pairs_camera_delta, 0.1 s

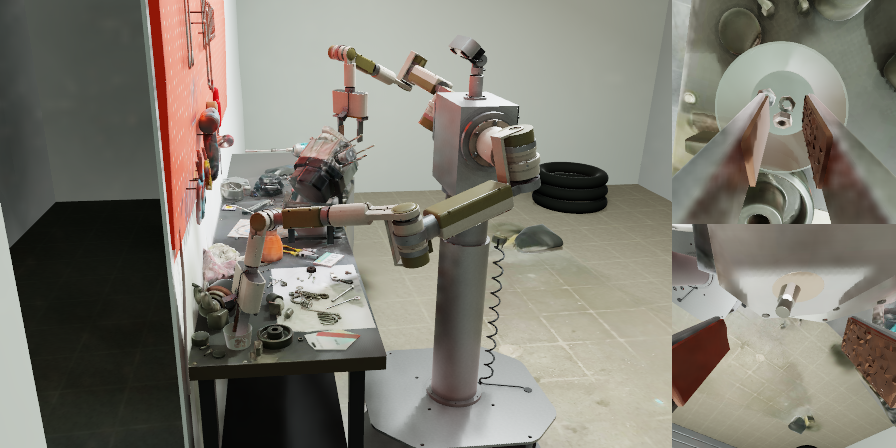R 53 -325 2367, 2 93 36, -74 -23 64, 84. L -251 276 1656, -21 94 26, -36 -32 88, 23. Camera 867, 0 -94 -34

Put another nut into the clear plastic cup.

R: position x=+0 y=+0 z=+0 rotation rx=+0.0 ry=+0.1 rz=+0.0 | L: position x=+3 y=-13 z=-4 rotation rx=+0.1 ry=-0.1 rz=-0.3 grip=-2
